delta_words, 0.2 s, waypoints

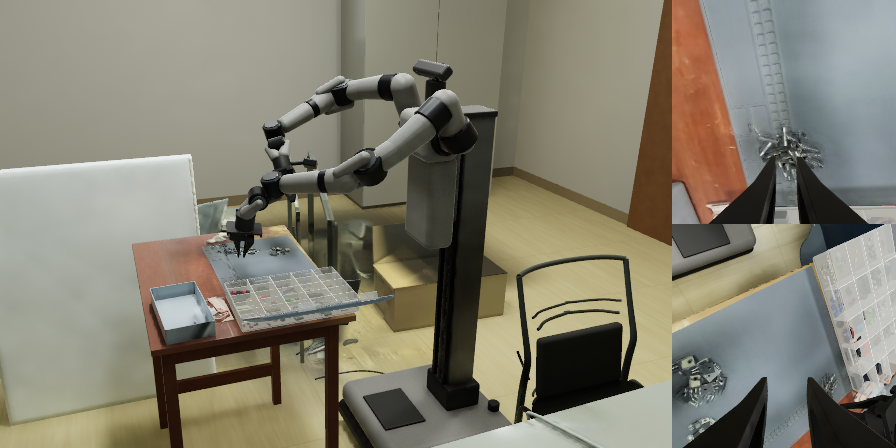R -140 623 1947, 28 82 -49, -7 -49 -87, 24. L -282 740 1774, -17 97 14, 97 14 19, 13. Camera 823, 0 34 94, 100 0 0

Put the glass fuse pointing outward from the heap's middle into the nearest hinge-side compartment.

R left 1 tipaway 0 open 1 L left 15 down 25 away 20 tipaway 1 close 1
